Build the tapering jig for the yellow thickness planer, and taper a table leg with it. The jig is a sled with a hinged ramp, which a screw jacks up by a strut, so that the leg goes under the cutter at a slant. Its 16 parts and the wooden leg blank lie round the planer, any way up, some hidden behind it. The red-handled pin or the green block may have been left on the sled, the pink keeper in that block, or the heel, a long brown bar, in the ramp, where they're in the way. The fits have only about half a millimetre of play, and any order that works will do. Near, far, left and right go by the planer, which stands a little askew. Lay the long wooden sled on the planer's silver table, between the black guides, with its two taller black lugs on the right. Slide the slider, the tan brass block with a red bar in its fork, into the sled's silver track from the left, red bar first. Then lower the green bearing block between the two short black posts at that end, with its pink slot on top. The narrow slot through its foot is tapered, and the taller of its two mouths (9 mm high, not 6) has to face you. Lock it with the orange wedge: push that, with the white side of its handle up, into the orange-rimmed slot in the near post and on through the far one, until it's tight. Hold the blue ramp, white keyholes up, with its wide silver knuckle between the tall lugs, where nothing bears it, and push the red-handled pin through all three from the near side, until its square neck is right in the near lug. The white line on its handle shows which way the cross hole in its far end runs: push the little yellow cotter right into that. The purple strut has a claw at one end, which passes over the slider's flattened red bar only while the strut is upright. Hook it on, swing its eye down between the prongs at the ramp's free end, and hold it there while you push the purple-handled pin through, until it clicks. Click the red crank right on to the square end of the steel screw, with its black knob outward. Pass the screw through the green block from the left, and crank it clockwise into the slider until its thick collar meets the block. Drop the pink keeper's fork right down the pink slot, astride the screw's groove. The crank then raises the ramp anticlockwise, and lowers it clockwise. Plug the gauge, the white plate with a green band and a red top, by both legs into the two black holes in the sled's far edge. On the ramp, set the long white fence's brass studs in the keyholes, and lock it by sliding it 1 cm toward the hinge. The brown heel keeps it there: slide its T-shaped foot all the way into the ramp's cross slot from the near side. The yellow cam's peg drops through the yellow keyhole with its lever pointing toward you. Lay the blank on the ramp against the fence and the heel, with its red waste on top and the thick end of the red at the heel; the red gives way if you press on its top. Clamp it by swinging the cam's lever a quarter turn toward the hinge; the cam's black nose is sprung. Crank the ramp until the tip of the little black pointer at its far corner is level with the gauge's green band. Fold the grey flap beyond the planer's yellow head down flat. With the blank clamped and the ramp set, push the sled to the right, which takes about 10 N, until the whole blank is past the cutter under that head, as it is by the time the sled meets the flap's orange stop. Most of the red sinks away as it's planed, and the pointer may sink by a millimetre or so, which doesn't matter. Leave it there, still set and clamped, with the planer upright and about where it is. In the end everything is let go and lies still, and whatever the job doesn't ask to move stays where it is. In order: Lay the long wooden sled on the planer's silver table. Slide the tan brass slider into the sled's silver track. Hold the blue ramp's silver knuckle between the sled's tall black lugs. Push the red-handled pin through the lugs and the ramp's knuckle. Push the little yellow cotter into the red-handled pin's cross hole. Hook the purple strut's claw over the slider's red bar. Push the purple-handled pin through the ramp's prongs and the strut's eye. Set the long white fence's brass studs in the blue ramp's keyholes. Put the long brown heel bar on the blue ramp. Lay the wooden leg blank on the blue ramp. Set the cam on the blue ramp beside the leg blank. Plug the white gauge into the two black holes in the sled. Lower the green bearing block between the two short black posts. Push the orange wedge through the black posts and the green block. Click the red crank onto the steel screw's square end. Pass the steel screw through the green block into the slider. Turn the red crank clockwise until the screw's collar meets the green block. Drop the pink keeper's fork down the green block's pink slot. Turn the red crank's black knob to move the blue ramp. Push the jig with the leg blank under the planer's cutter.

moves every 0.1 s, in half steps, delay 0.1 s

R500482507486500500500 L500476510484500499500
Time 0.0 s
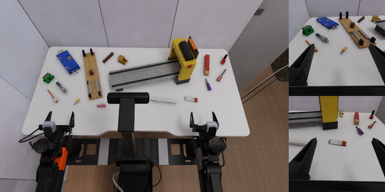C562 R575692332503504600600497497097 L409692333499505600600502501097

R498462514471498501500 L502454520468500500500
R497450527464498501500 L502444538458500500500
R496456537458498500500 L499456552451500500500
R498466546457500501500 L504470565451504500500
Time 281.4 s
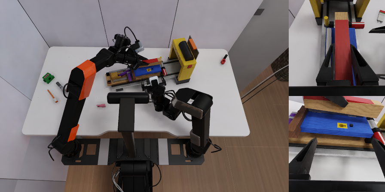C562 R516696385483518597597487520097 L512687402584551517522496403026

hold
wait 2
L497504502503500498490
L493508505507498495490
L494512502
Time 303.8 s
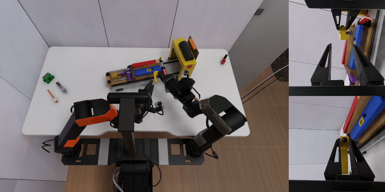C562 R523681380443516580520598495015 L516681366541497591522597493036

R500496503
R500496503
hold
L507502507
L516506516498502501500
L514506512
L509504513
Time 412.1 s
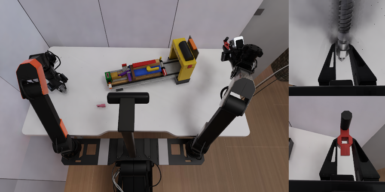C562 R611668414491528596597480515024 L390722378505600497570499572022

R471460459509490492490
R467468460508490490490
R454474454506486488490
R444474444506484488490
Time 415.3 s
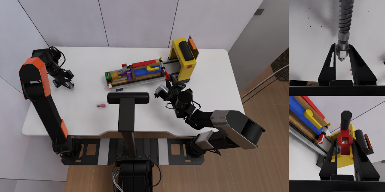C562 R531671369477508597552417519024 L407714380523597499578482560022

R424514489506482481490 L563466503509520482490
R427514490505482482490 L558466503509518484490
R427516490503482481490 L558464503509518484490
R424514489505482479490 L563462500509518482490
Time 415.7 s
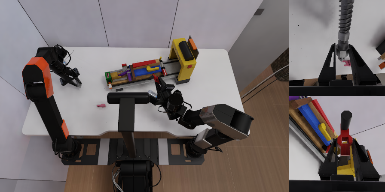C562 R517673366467508594538410521024 L419709380535594499582470549022

R426512488505482482490 L560464499509518482490
R424514489505482482490 L558462496509518482490
R423514488505480479490 L560460495509520482490
R426514488506482481490 L557462494507518483490
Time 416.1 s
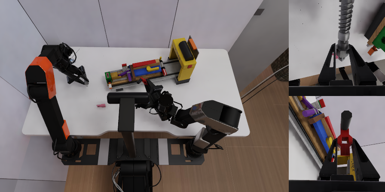C562 R503675364456509590523405521024 L431703380547588497583458537022

R428514487506482481490 L559460493509518482490
R423516488505482479490 L559460490509520482490
R429514489505484482490 L555462488507518483490
R428514487505482482490 L555462488507518483490
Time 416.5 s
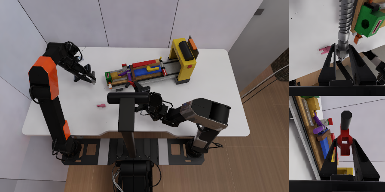C562 R490676362448511584509402518024 L443697378557582494580446525022

R425516487505480479490 L559462486508520480490
R430514488505484482490 L554466487506518481490
R430514488505484482490 L551468486506518481490
R426514485505482479490 L555468484506520481490
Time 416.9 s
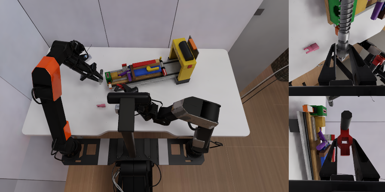C562 R476678359439515578493401514024 L453691376566574489575435514022

R433512488505482482490 L550470485506518481490
R461508493503490491490 L552472483506518481490
R486506498 L549474483505518482490
R496504498 L545476484506516484490
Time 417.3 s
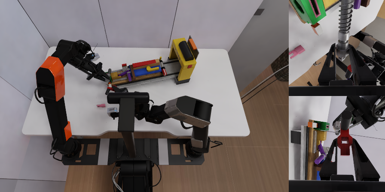C562 R468680358435519573484402511024 L464686373573566482567426503022

L528486491505510489490
L521488492505508489490
L523488494504508488490
L523488491505510489490
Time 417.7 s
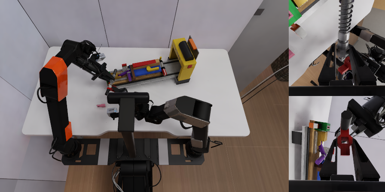C562 R468680358435519573484402511024 L469684370577560478561421498022

L520490493504508492490
L517490496504506492490
L515490497504506492490
L514490495504506492490
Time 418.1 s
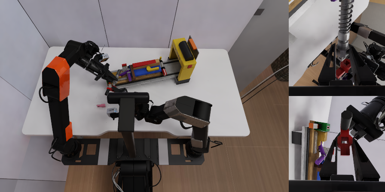C562 R468680358435519573484402511024 L472684369578557475558419494022

L514490495503504493490
L510490498504504495490
L504492499
L500492500
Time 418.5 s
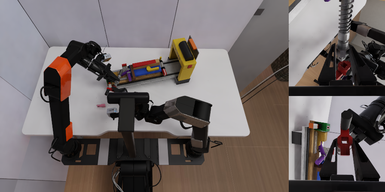C562 R468680358435519573484402511024 L474683369579556473556417492022

L500492500
L500492500
L500492500
L499494498
L498496501
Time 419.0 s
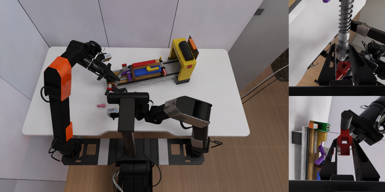C562 R468680358435519573484402511024 L475683369579555473555417491022

hold
hold
hold
hold
